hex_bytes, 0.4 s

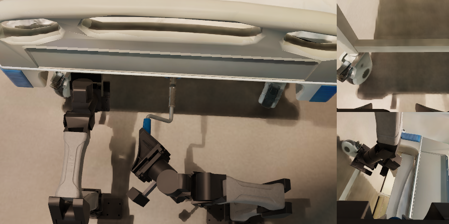R -61 1133 347, -68 20 70, -24 -97 4, 23. L -248 1391 548, 2 67 74, 100 2 -5, 74. Camera 1618, 0 94 34, 100 0 0

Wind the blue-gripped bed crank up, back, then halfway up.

5005B249E9C481D662FFF80080080080080080000F
